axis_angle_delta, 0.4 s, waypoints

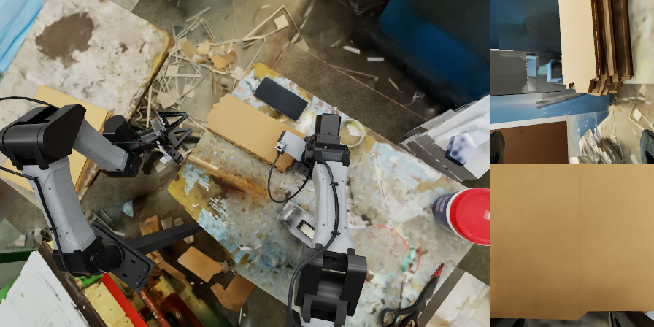R 478 -12 14, -1 29 -96, 100 3 0, 55. L 389 337 69, 82 -50 -28, -29 5 -95, 91. Camera 361 -26 807, 2 19 -98, 51 -85 -15

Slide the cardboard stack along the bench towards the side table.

right position: -1.5 5.8 0.6; rotation: 0.94 -0.04 -0.34 4.9; gripper: 5.6
left position: -0.3 0.1 -3.2; rotation: -0.36 -0.37 -0.86 4.9; gripper: 9.2
